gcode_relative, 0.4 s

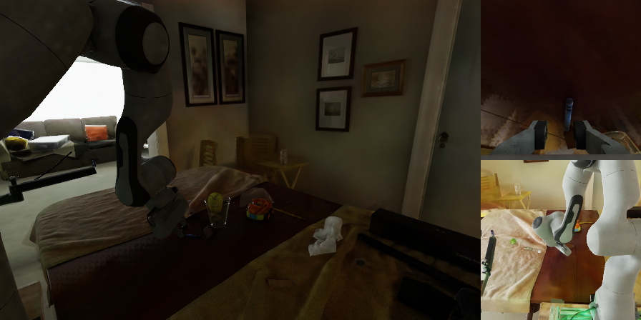R 436 233 32, 38 -42 -82, 75 67 0, 28. Camera 117 -427 480, 64 72 -27, 75 -66 0

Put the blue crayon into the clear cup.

G91 G1 X0.5 Y0.6 Z-7.9 A0.0 B0.0 C0.0 S28.3
